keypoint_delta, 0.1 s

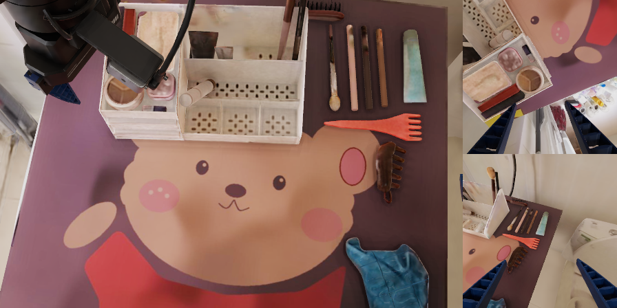R 315 632 179, -19 59 78, 96 -4 26, 101. L -168 636 305, 5 100 -6, -51 -3 -86, 69. Camera 802, 0 95 30, 100 0 0

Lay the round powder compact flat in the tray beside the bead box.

L455488515562494478530492503
